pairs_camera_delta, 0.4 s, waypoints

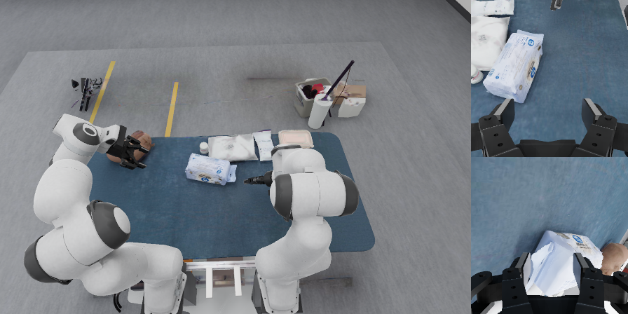R 72 124 1281, -76 18 63, -65 -11 -75, 43. L -384 6 1086, 65 37 66, 7 84 -54, 66. Camera 1258, 1 -56 -83

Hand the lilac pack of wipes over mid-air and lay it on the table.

R: position x=-20 y=+7 z=+43 rotation rx=-5.6 ry=-1.1 rz=+21.3 | L: position x=-18 y=-26 z=+4 rotation rx=-0.2 ry=+10.0 rz=-5.4 grip=-2
